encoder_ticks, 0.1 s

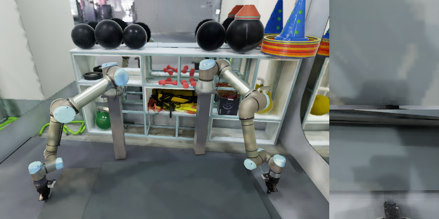R joints 296 23 45 -159 -90 297, -515 -771 -867, -1 0 -100, 100 0 -1, 0. L joints 211 22 47 -161 -88 31, -453 837 -868, -5 0 -100, -100 -1 5, 0. Camera -1486 89 349, 89 -8 -45, -9 -100 0
5420,2305,2559,242,1019,5424,0,4451,2304,2581,214,1043,2406,0

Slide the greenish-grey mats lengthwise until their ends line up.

5407,2304,2577,225,1019,5412,0,4451,2304,2581,214,1043,2406,0
